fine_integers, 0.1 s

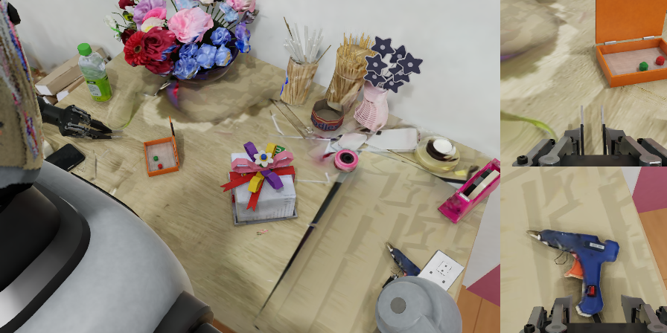R 347 -362 104, 48 -12 -87, -22 -98 1, 46. L 385 487 33, 47 -68 -56, -82 -57 -1, 24. Camera -14 -225 848, 50 31 -81, 52 -85 0
34661,-36182,10355,29559,-3275,7878,4620,38510,48717,3262,21687,-11420,11510,2420

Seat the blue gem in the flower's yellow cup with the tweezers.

34669,-36207,10337,29548,-3266,7874,4744,38573,48712,2755,21679,-11419,11518,2354
